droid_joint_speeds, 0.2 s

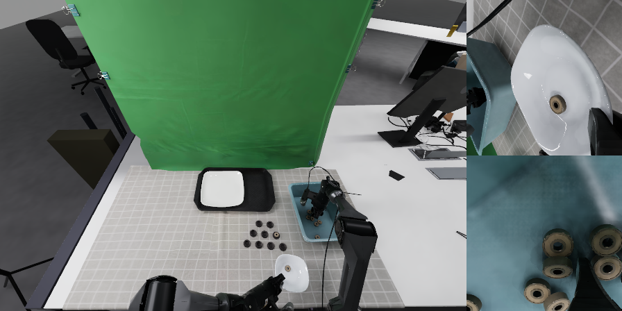R joints -11 125 -93 1 63 -70, 420 -366 17, -3 1 -100, 87 -50 -3, 29. L joints -88 101 -50 95 22 -26, 106 -124 84, 40 -63 -66, -37 55 -75, 3. Camera -48 33 923, 69 1 -72, 0 -100 -2

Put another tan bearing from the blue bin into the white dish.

[0.01, 0.00, 0.01, -0.01, 0.00, 0.01, 0.92, 0.00, 0.00, 0.00, 0.00, 0.00, 0.00, 1.00]
